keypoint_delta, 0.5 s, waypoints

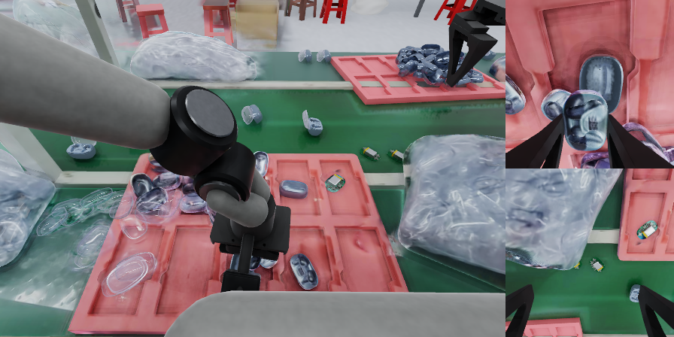R 335 165 342, 1 100 0, -100 1 1, 89. L -1 381 186, -1 100 6, -99 -2 15, 35. Base. Camera 455, 0 72 70, 100 0 0

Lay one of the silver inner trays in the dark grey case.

R500500500496500500505500500 L491505499505500501496500502 B500500500
